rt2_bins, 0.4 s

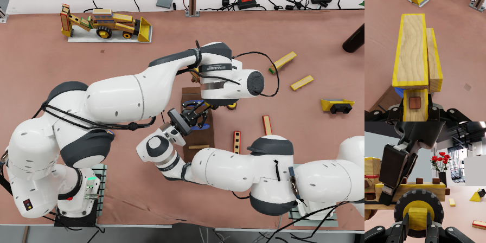R 318 -53 171, 62 -78 1, -78 -62 -13, 28. L 395 -60 205, 43 30 -85, 61 -79 3, 32. Camera -49 27 1057, 31 3 -95, 0 -100 -3

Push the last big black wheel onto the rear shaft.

0 127 129 127 128 128 128 141 128 128 128 128 128 128 255
